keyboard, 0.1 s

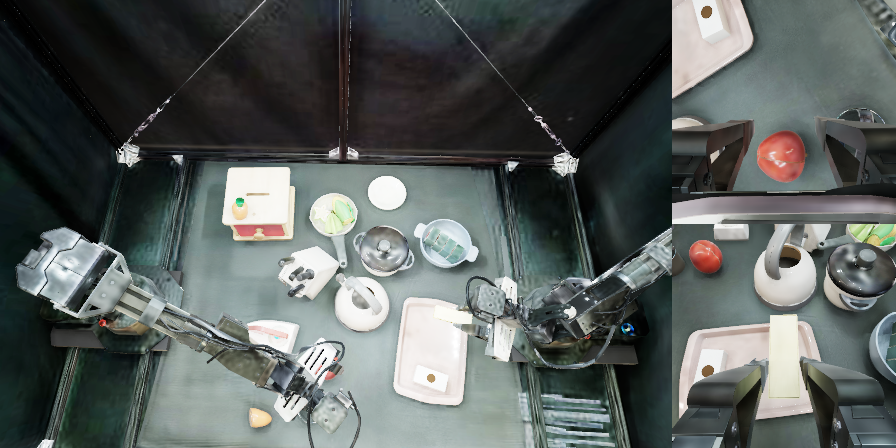R 242 879 180, -65 73 19, 28 0 96, 26. L -17 900 56, 49 87 -8, -58 26 -77, 47. Camera 1015, -1 91 40, 100 1 0

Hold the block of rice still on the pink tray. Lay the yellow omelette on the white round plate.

R> w3 q1 x26 L> a11 r1 w3 i1 e1 j1
